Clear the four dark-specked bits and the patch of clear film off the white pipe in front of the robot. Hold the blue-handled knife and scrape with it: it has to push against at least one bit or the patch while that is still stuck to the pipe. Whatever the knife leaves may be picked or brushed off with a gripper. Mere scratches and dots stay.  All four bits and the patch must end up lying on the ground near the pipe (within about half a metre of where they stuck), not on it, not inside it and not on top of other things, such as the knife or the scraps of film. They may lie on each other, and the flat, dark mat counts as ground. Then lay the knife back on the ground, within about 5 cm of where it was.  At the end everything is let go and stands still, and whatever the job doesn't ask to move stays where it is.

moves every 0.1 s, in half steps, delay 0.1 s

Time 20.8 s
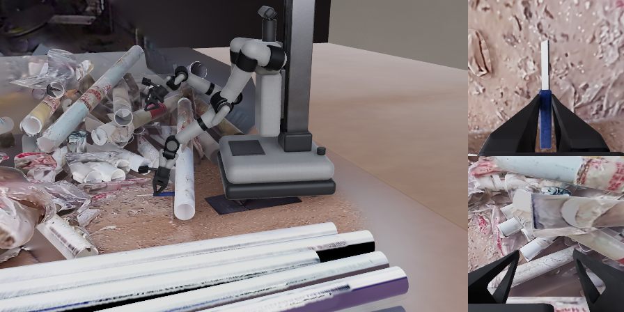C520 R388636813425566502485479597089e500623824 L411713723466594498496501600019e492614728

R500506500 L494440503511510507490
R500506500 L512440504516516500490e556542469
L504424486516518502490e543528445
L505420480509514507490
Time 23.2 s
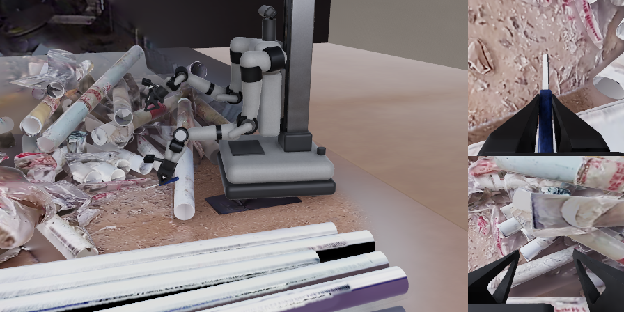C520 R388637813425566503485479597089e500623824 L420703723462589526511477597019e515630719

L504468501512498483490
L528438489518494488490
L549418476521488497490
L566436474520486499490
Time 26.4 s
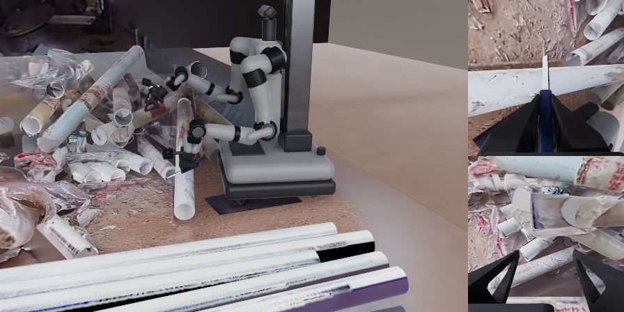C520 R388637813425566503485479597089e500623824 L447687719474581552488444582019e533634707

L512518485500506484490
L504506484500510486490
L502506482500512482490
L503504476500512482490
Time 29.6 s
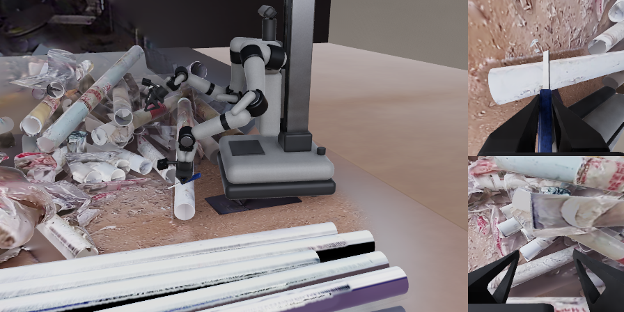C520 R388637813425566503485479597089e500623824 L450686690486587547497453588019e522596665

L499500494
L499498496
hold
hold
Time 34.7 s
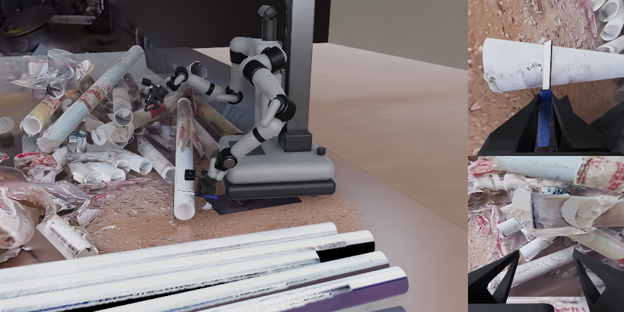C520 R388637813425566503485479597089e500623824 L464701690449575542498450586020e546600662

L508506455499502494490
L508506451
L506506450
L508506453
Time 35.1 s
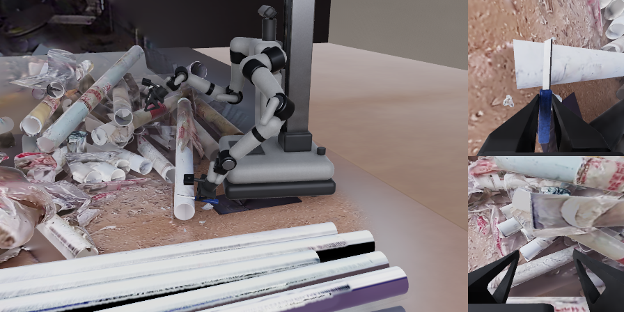C520 R388637813425566503485479597089e500623824 L465702680450576542497450587020e545598661

L508504455
L508502453
L508484455496498499490
L507466459490494501490
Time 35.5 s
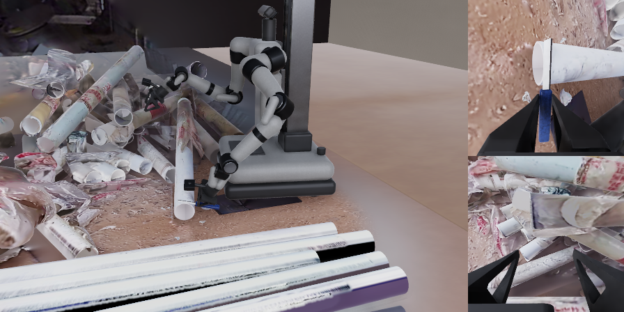C520 R388637813425566503485479597089e500623824 L467703672451577541496451587020e545596660

L504438468488494502490
L508422483490494503490
L512428487490496503490
L512440487490498501490
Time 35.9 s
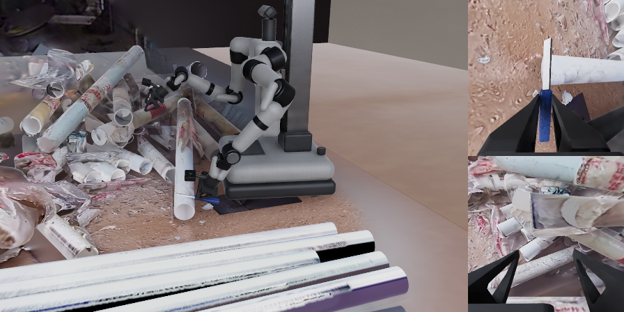C520 R388637813425566503485479597089e500623824 L466688663446578530493460591019e544582655

L512472500
L505490505
L497496508
L497496510
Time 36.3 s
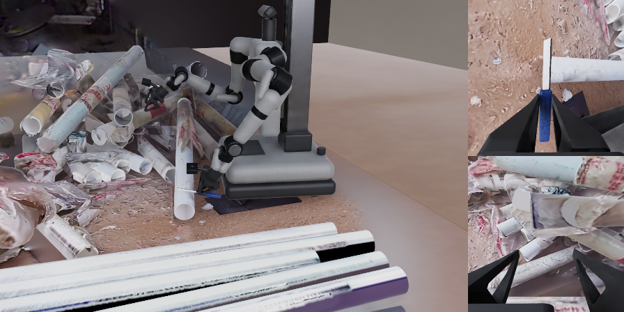C520 R388637813425566503485479597089e500623824 L469686662447580528492463592019e542573653

L497496510
L496496512
L497498508
L498498504
L500500502
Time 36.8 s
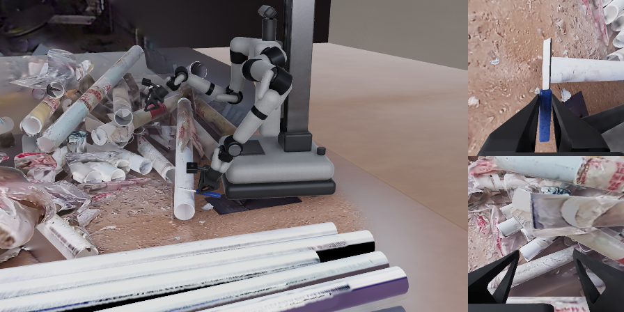C520 R388637813425566503485479597089e500623824 L468685663447580528492462592019e542575653

hold
L481498522498500498490
L460496541495502495490
L442494559494504497490
L438492557494504497490
L442494555495504495490
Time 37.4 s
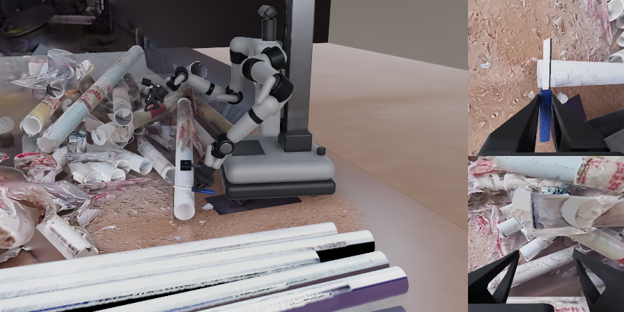C520 R388637813425566503485479597089e500623824 L461686672452584525490466594019e542583655

L438492557494504497490
L435490552492502499490
L437492550492502499490
L443498549493502495490
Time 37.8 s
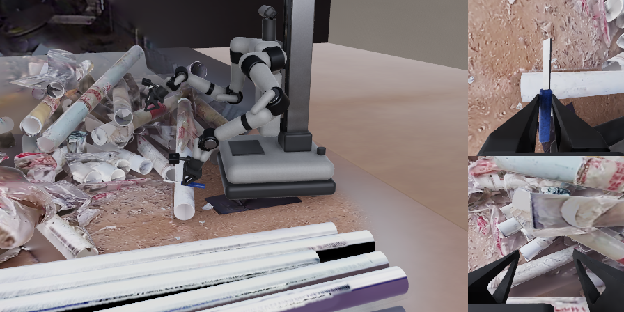C520 R388637813425566503485479597089e500623824 L449684683454586522492471595019e538595660

L443498551493502495490
L437492550492502497490
L437492550492502497490
L439494551493502495490
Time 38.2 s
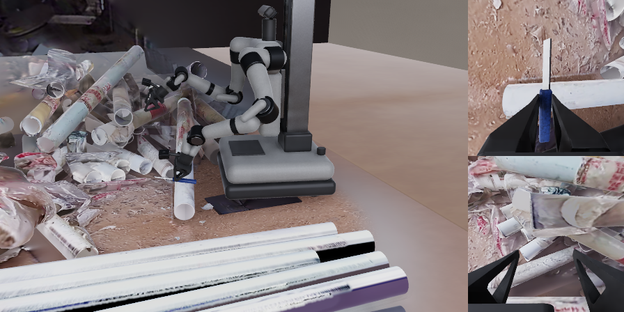C520 R388637813425566502485479597089e500622824 L438684693458589519492476597019e530606670

L443490553493502495490
R500490500 L440480557493502495490
R498496500 L450494576499500496490
L453504581499504492490
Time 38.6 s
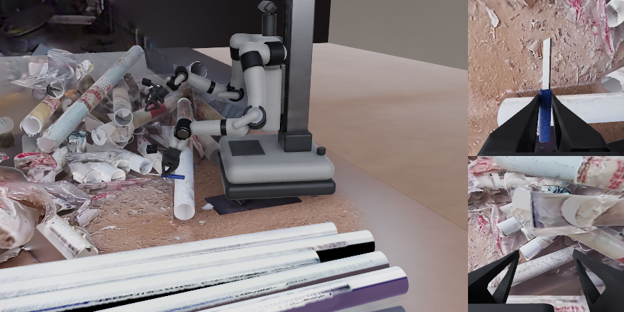C520 R389637813425567503485479597089e502619824 L427682703462591514493482598019e520615687

R500504500 L448502556495502493490
L440492555493502495490
L441488553493502495490e432488570
L446502560495502493490
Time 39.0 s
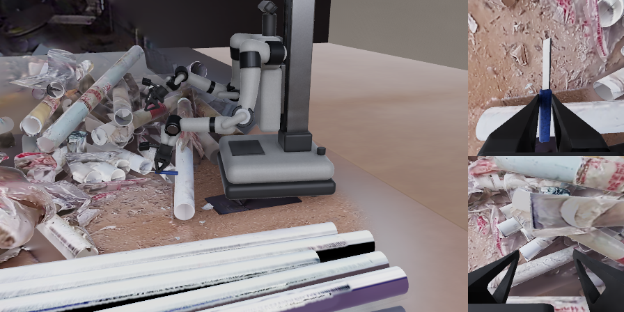C520 R388637813425566503485479597089e502619824 L417683713467594509494488599019e508616700

L446510560495504495490
L449508548494504497490
L462526543496502498490e444464555
L472548533496502498490e444458557
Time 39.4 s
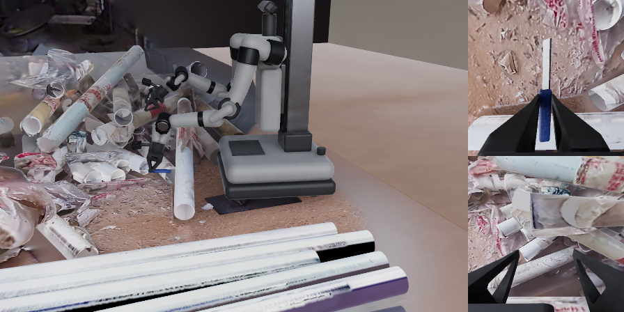C520 R388637813425566503485479597089e502619824 L408687721470595505495493600019e495610710

L488546529
L500548518
L495556507
L499536510
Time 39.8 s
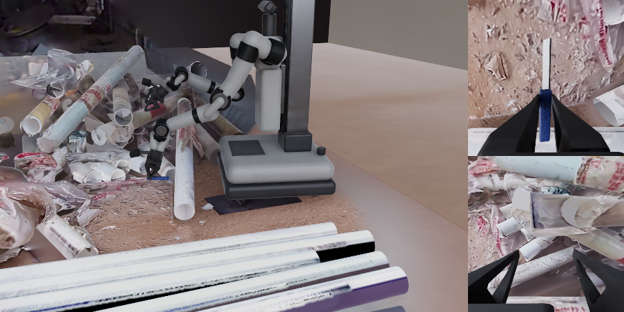C520 R388637813425566503485479597089e501620824 L407699723472596505495494600019e487604718

L502548516e492526517
R498494500 L505562511
R496492499 L511554511
L519554512
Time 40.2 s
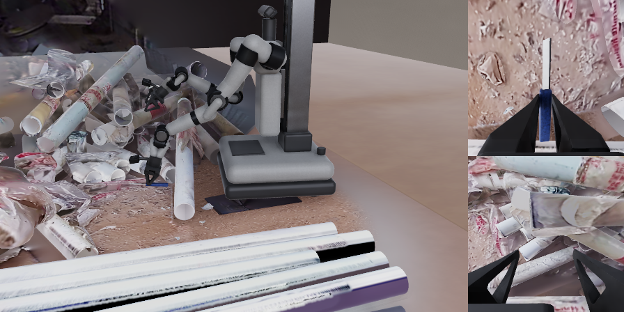C520 R388637813424565503486478597089e500624824 L407706723471595505495494600019e485606721

L519548512
R502494500 L515540506
R500488500 L517534510
R498490498 L512526516
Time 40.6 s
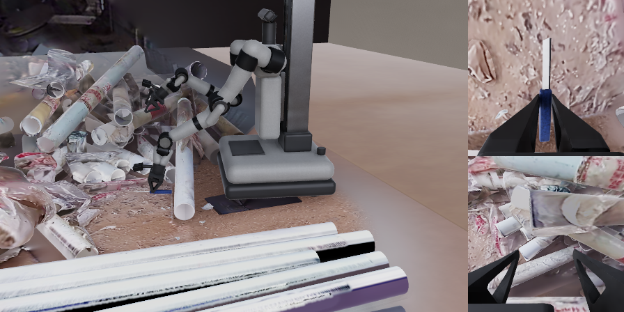C520 R388638813425566503486479597089e499626825 L411715724473596505495493600019e486611722

L505518509
L503514506
L505514507
L505512509
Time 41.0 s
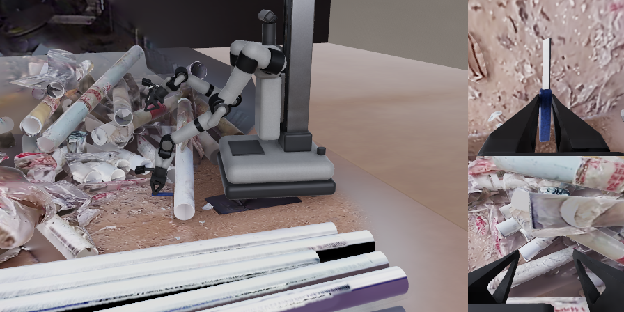C520 R388637813425566504486478597089e498626825 L412717724472596505495493600019e487613724

L503512510
L501512508
L501512506
L501512504
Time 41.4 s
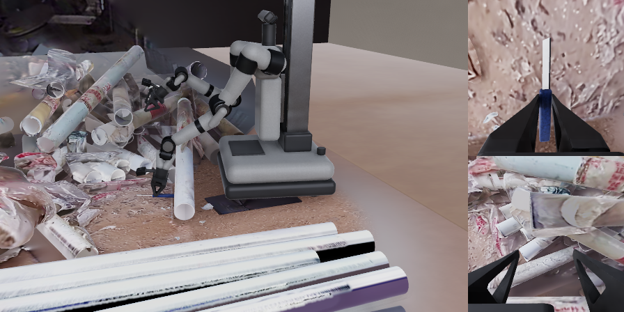C520 R388637813425566503485479597089e498627825 L413719724472596505495493600019e487614725

L501508506
L499506506
L501504504
L502504502
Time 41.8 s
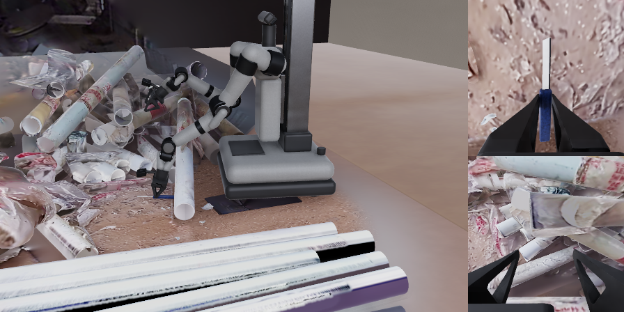C520 R388637813425566503485479597089e498627825 L413720725472596505495493600019e487615725

L502504502
hold
hold
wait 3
L498500502500500500526
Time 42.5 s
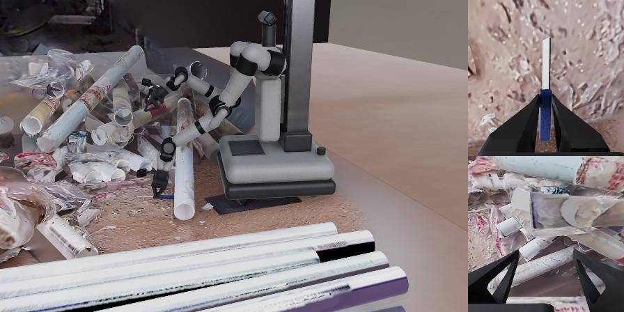C520 R388637813425566503485479597089e498627825 L413720725472596506496493600019e487615725

L498500502500500500526
L498500502500500500522
L500502500500500500505
hold
